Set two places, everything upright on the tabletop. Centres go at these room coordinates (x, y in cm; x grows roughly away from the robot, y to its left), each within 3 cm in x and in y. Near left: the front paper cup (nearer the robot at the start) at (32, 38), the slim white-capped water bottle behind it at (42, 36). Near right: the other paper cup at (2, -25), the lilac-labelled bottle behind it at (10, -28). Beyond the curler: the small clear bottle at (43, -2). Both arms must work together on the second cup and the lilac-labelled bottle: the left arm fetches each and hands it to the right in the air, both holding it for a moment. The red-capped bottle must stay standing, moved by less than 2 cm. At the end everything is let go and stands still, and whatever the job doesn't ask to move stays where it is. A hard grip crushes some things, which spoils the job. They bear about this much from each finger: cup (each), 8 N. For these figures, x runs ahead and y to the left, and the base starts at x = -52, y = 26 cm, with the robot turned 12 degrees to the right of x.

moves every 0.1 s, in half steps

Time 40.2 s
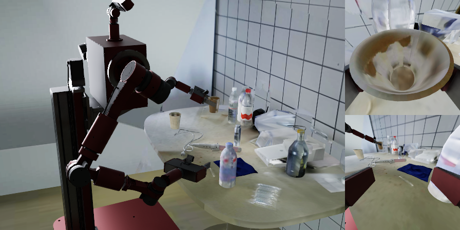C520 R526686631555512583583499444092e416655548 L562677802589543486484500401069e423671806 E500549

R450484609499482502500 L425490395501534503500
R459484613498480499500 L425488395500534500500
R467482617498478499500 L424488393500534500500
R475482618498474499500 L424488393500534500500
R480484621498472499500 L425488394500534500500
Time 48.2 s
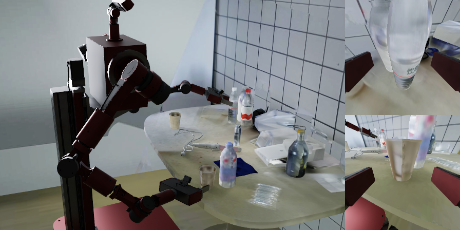C520 R525699603568514572573498432092e409649553 L589675804594535499500499400093e444668790 E500549

R456468456 L551500499
R479482479 L529498500502500501460
R494496495 L510496498502500501460
L503498499500500500460
L500500500500500500460
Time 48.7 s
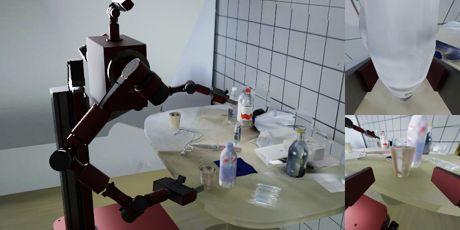C520 R520696598568515572573499431092e404644552 L595675803594535499499500400055e450665790 E500549

L500498500500500500460
L500498500500500500460
L500476500500500500460
L498452499
L467444496
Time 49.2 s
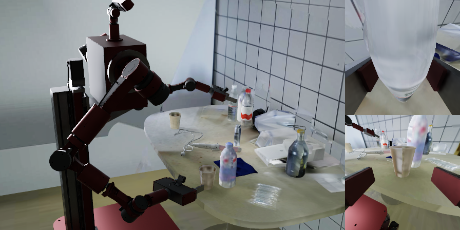C520 R520696598568515572573499431092e404644552 L594671803593536499499500400055e450664790 E500549

L439442494501498498490
L401470490501494498490
L376494488500492500490
L366508485499492502490
L364510484500494500490
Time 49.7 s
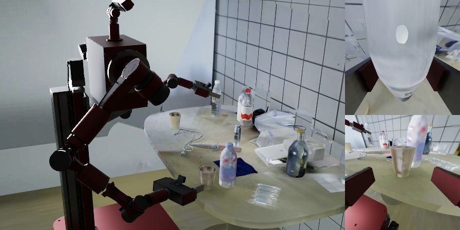C520 R520696598568515572573499431092e404644552 L565664800594535504505500400055e429677783 E500549

L364506484500494500490
L364506484500492500490
L372510486500492500490
L379516486499494502490
L416534490
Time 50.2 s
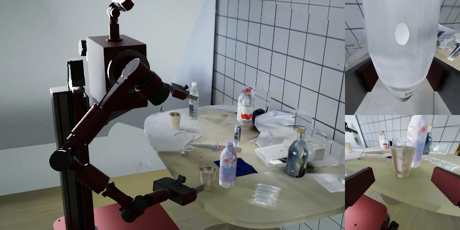C520 R520696598568515572573499431092e404644552 L534665797593535510510500401055e403685772 E500549

L453554496
L481550498
L494540499
L500520500
L500504500
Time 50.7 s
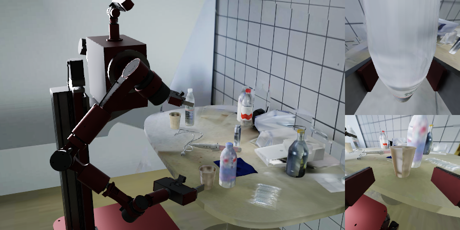C520 R521696599568515572573499432092e405644552 L529675796593534510511500401055e392685769 E500549

hold
hold
L497500501500498500538
L497500501500498500538
L475496497500500500526
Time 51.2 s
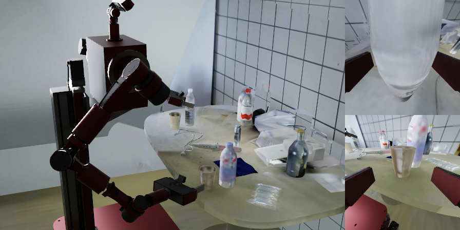C520 R521696599568515572573499432092e405644552 L528675796593534510511500401092e390685768 E500549

L450492495
L416478490
L393464489
L412466491
L439472494
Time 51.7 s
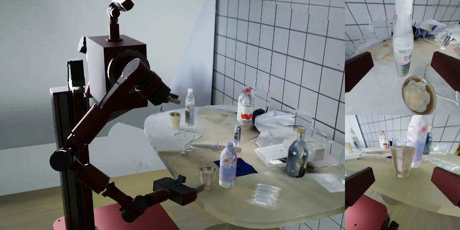C520 R521696599568515572573499432092e405644552 L507668794593534510511500401092e375683766 E500549

L470486497
L491498500
hold
hold
hold
